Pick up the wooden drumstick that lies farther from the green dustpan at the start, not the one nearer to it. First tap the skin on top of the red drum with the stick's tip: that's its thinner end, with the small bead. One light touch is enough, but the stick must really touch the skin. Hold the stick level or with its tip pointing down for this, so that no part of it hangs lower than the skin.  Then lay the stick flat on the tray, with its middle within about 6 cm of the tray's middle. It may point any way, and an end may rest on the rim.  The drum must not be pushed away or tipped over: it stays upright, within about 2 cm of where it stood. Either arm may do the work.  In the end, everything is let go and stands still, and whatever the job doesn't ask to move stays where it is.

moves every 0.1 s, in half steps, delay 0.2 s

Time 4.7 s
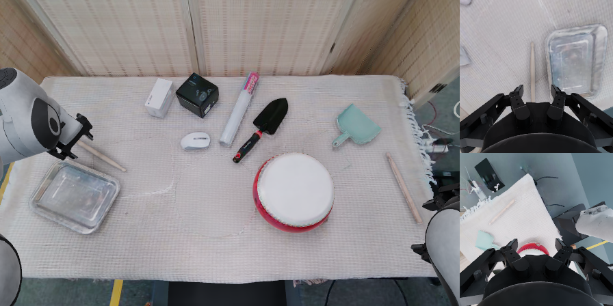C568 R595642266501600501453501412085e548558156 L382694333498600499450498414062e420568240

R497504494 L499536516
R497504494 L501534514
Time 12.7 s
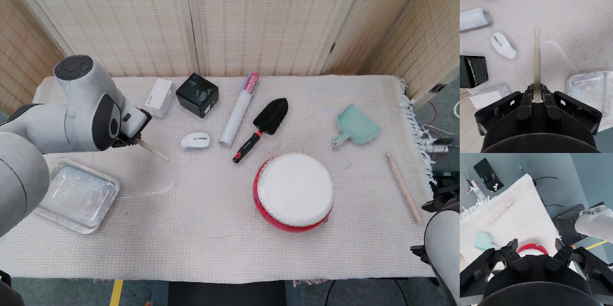C568 R595643265501600500453500412085e548558156 L429682334499600503448503415014e432560230

L560468450500498510490
L562468448500498510490
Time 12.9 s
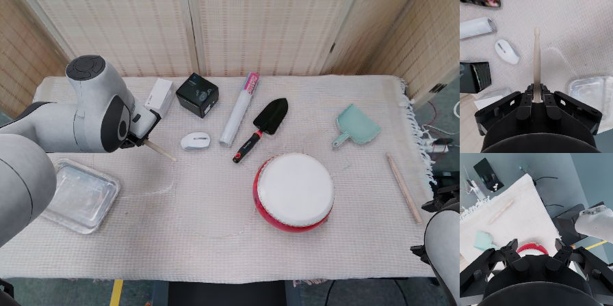C568 R595643265501600500453500412085e548558156 L436681333498600504448502415014e433559228

L570466448500498510490
L552470452500498510490
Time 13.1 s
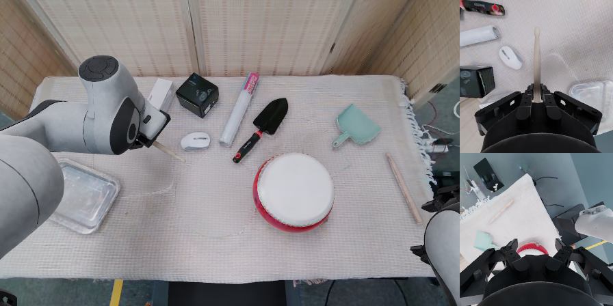C568 R595643265501600500453500412085e548558156 L441680332498600504448502415014e435559227

L556468451500498510490
L556468451500496510490
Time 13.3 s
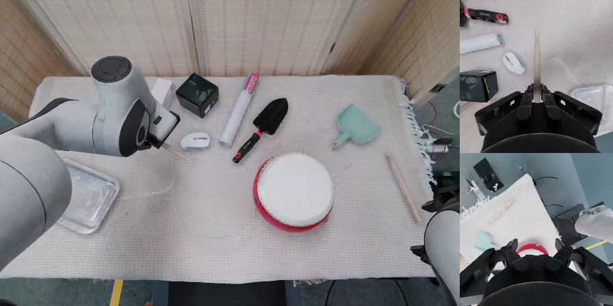C568 R595643265501600500453500412085e548558156 L448679331498600504447503415014e436558226

L564468452500496510490
L549470454500498510490
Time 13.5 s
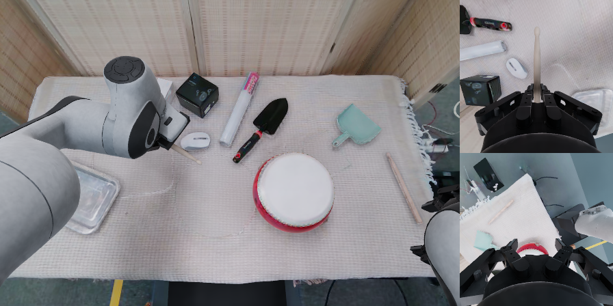C568 R595643265501600500453500412085e548558156 L454678330498600504448502415014e437558225

L551468456500498510490
L553468458500498512490
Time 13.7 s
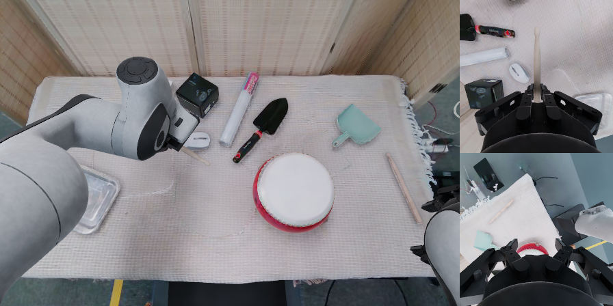C568 R595643265501600500453500412085e548558156 L460677329497600504448502415014e438558224

L562466460500496512490
L546468465500496512490
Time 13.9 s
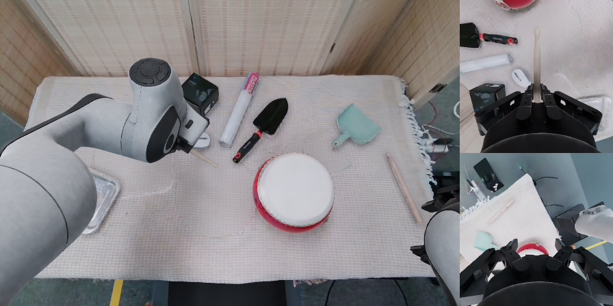C568 R595643265501600500453500412085e548558156 L465676327497600504447502415014e439557223

L551466468502496512490
L553464470502498512490
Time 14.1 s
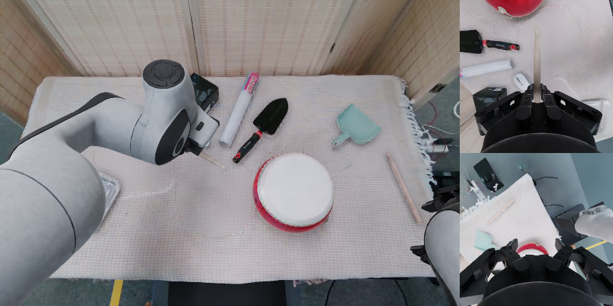C568 R595643265501600500453500412085e548558156 L472675325497600504447502415014e440557223

L562464470502498512490
L546468473502498512490
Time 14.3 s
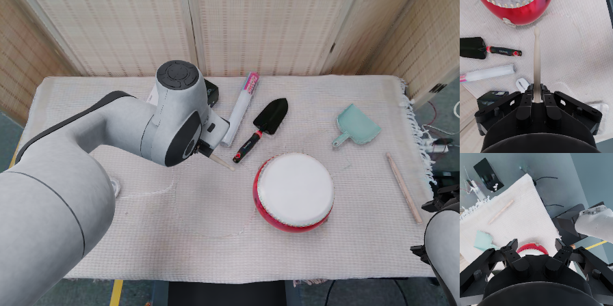C568 R595643265501600500453500412085e548558156 L477674324497600504447502415014e442557222

L548468475503496514490
L553470476503496514490
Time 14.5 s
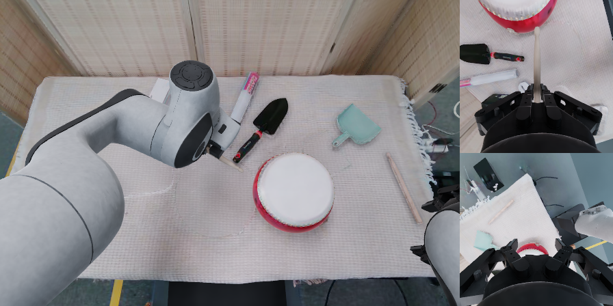C568 R595643265501600500453500412085e548558156 L484673323496600504447502415014e443557222

L561470479503496514490
L548476483502496512490
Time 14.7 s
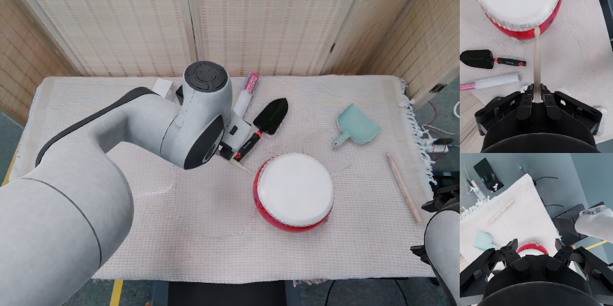C568 R595643265501600500453500412085e548558156 L488671321496600505447502415014e444557221

L552480486505496513490
L555486488505496513490
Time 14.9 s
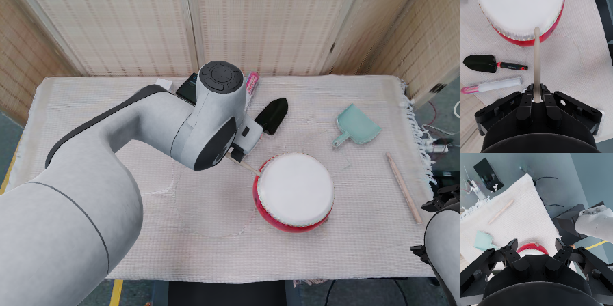C568 R595643265501600500453500412085e548558156 L495669320495600505447502415014e445557221

L567486488503496514490
L547490491503496514490
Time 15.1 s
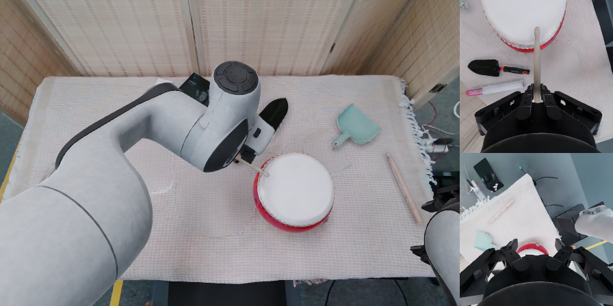C568 R595643265501600500453500412085e548558156 L499668319495600505447502415014e446558221

L552490494503498514490
L556492494505496513490
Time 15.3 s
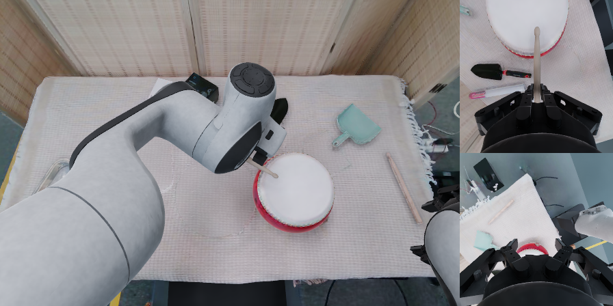C568 R595643265501600500453500412085e548558156 L506667317494600505447501415014e448558222

L544492496505496513490
L546496496505496513490
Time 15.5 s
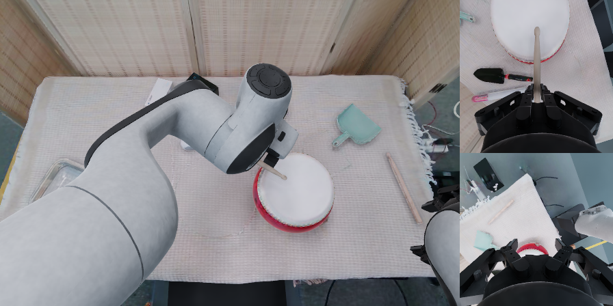C568 R595643265501600500453500412085e548558156 L511667316494600505447501415014e450559223

L544498496505496513490
L526498499504496511490
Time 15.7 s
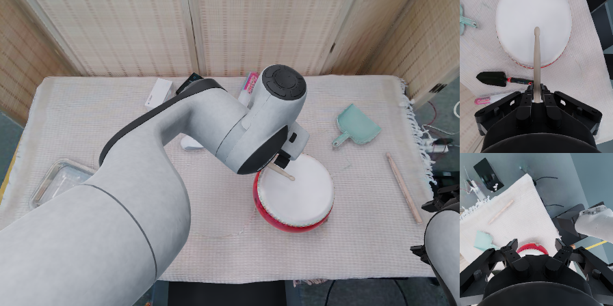C568 R595643265501600500453500412085e548558156 L516667315493600505447501415014e452560224

L513506502504496511490
L501512504504496511490
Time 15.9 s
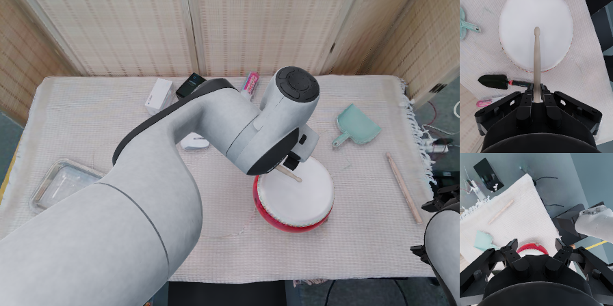C568 R595643265501600500453500412085e548558156 L520667315493600505447501415014e453561225

L491512504507496515490
L487510505510496519490
